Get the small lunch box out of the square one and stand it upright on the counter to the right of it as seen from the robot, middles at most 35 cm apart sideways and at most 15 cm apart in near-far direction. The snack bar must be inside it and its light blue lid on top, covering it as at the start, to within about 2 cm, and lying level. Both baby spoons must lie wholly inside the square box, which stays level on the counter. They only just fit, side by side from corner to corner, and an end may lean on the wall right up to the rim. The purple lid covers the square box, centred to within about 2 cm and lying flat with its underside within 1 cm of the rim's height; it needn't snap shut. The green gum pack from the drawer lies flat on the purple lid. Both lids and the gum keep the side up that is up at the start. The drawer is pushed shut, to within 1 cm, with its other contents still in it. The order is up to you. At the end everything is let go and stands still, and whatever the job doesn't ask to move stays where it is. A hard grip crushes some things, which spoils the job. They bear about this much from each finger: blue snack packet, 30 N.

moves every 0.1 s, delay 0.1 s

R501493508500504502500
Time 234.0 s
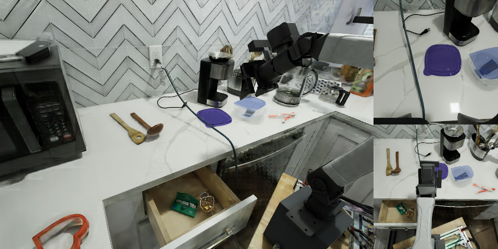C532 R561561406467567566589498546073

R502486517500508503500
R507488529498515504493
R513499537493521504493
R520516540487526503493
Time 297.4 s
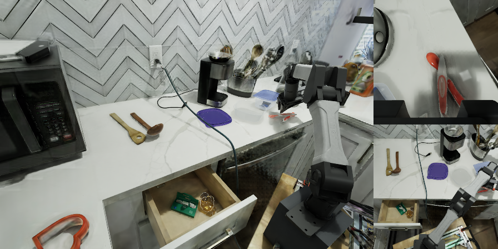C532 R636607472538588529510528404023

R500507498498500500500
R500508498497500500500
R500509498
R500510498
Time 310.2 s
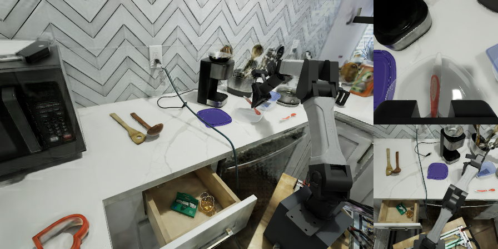C532 R594601467464582544590518541009

R500524497495500500492
R500522497495500500492
R500521497496500500492
R500518497496500500492
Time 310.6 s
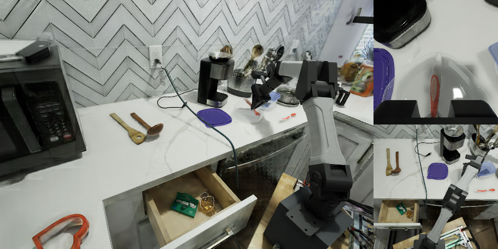C532 R594605467464583541590519540009

R500511498
R500505499
hold
hold
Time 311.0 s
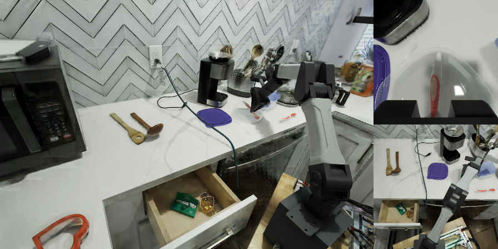C532 R594607467464584540590520540009

hold
R500501499500500500514
R500501500500500500510
R500501499500500500509
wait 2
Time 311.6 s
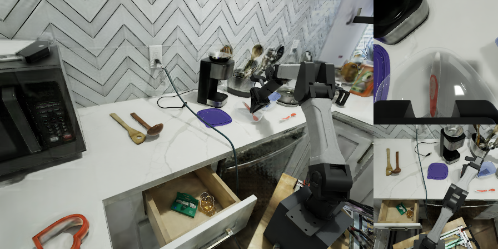C532 R594608466463584539590520540016

R500498501
R500497502
R500497502
R500472505506500500500
R501447508512500500500
R501428508516501499500
R501429508516501499500
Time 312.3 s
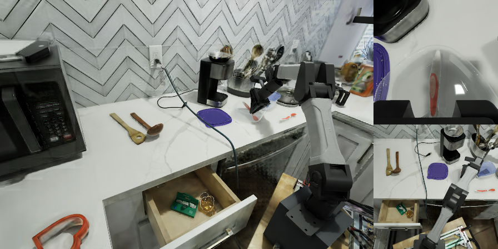C532 R594607466464584540590520540016

R501418507518502499500
R507431504514507498500
R513446503510512498500
R519461502507518498500
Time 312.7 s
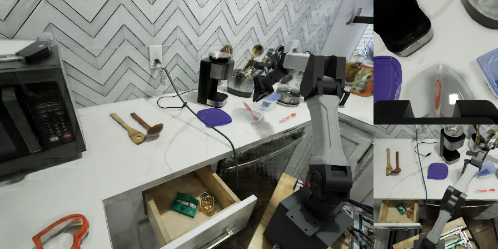C532 R595590468467579551591513539016

R523471501504522498500
R528477500503526498500
R532478502503528499500
R534476501505530499500
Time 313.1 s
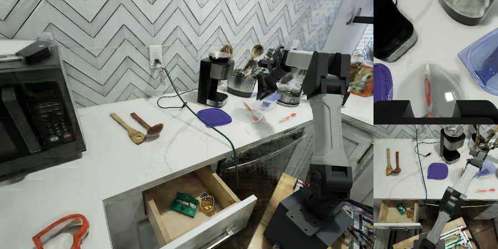C532 R601590468480582554597510520016

R534473502506530499500
R534471502507531498500
R533469503509531498500
R533470502510531498505
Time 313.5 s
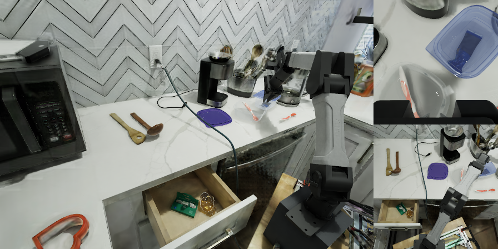C532 R610591468498583556600506494016

R533470500510531499505
R534469501511531499500
R535468501512531499500
R534469499513531498500
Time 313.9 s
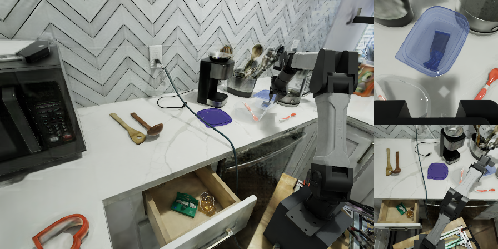C532 R619592467516581556594504467021

R534471499513531498500
R532475498513530498500
R532479499513529498500
R530484498512527498500
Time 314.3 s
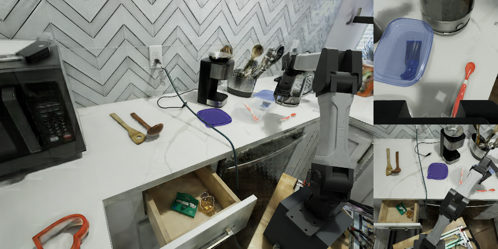C532 R626592466532578553584502446021

R528485498511525498500
R526488499511523498500
R526492499510523498500
R521500498507518499500
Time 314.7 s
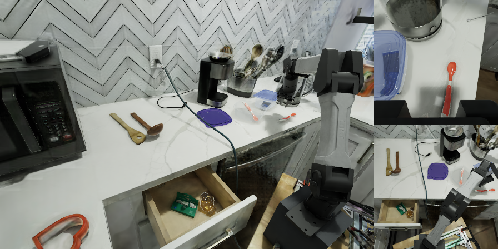C532 R633595464545575548571502429021

R516504499505513499500
R511510500502509500500
R507513500501507501500
R506511501501505501500
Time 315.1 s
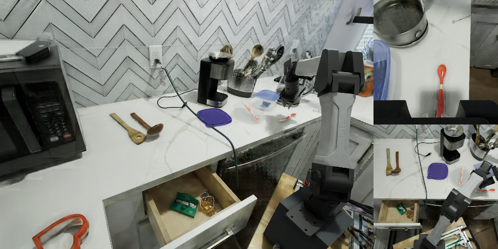C532 R637597463552573544563502422021

R505511501500504501500
R504511501500504501500
R504511501500504501500
R504512501500503501500
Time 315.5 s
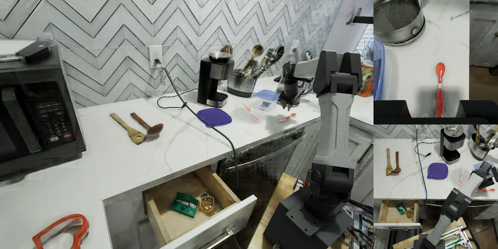C532 R637600463552574542562501421021

R504511501500503501500
R503510501
R503508501
R503506501
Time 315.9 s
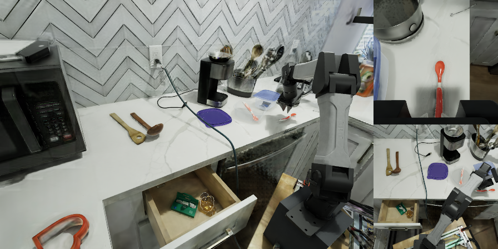C532 R638602463552575541561500421021

R503505501
R503504501
R503504501
R503504500
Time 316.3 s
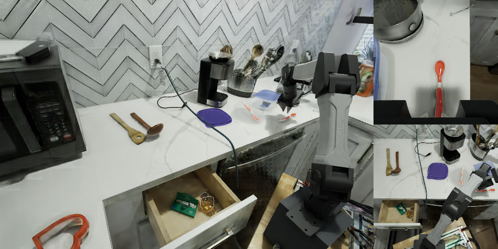C532 R638603463553575541561501420021

R503503500
R502502500
hold
hold
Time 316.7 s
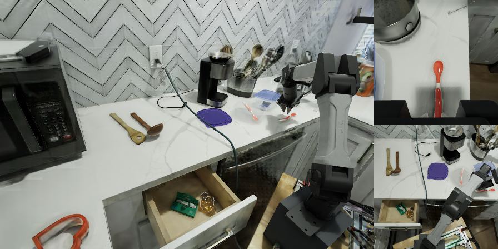C532 R638604463553575540559501419021

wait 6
R500502500499500500500
R500505499
R500505500498500500500
R499506499
R499507499498500500500
